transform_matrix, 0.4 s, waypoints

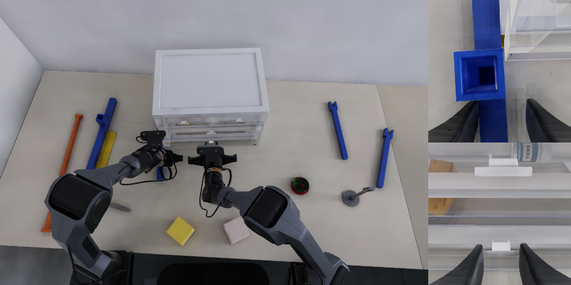R 404 24 41, 90 9 -42, 10 -99 -1, 29. L 353 196 27, 37 3 -93, 6 -100 0, 39. Camera 10 -6 937, 41 2 -91, 5 -100 0
right matrix: 0.422 0.101 0.901 0.404 0.037 -0.995 0.094 0.024 0.906 -0.007 -0.424 0.041; gripper: 0.029
left matrix: 0.927 0.064 0.370 0.353 0.058 -0.998 0.027 0.196 0.371 -0.004 -0.929 0.027; gripper: 0.039

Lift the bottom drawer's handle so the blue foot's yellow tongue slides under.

right matrix: 0.422 0.100 0.901 0.404 0.037 -0.995 0.094 0.023 0.906 -0.006 -0.424 0.041; gripper: 0.000
left matrix: 0.932 0.116 0.344 0.339 0.107 -0.993 0.044 0.202 0.346 -0.005 -0.938 0.044; gripper: 0.042
